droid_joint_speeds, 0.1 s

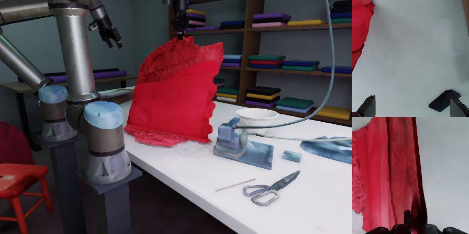R joints 89 -93 75 -83 -85 76, 505 -84 464, 18 10 -98, 95 22 19, 10. L joints 73 -126 113 -104 -81 -16, 378 300 414, 47 3 -88, -4 100 1, 88. Camera -328 -879 411, 68 68 -29, 71 -71 0

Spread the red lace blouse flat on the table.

[0.01, 0.04, -0.03, 0.01, 0.00, 0.01, 1.00, 0.00, 0.00, 0.00, 0.00, 0.00, 0.00, 0.00]
